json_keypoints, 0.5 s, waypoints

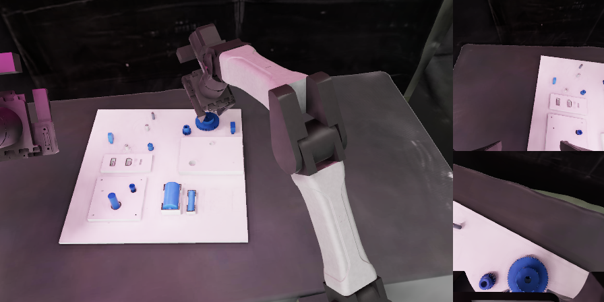R 523 -94 48, 49 15 -86, 29 -96 0, 47. L 336 244 219, 74 0 -67, -1 -100 -1, 74. Camera -124 0 706, 62 -13 -77, -20 -98 1
{"right": {"points": [464.2, -111.5, 150.8, 513.4, -61.7, 47.7, 532.9, -125.9, 47.8]}, "left": {"points": [246.9, 244.8, 299.9, 335.3, 197.3, 219.0, 336.4, 291.3, 219.6]}}

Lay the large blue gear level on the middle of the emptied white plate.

{"right": {"points": [470.1, -108.3, 143.5, 520.4, -58.5, 40.9, 539.6, -122.5, 41.1]}, "left": {"points": [247.0, 244.7, 300.0, 335.4, 197.3, 219.1, 336.4, 291.1, 219.7]}}
